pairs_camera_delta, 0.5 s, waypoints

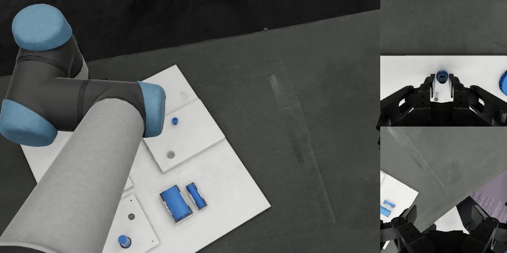R 288 40 483, 1 39 92, 88 43 -19, 85. L -214 -24 815, 0 41 91, 86 -46 21, 23. Camera 777, 0 -40 -91

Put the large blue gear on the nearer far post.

R: position x=+0 y=+0 z=+0 | L: position x=+42 y=-29 z=-18 rotation rx=+0.4 ry=-0.1 rz=+0.1 grip=+22
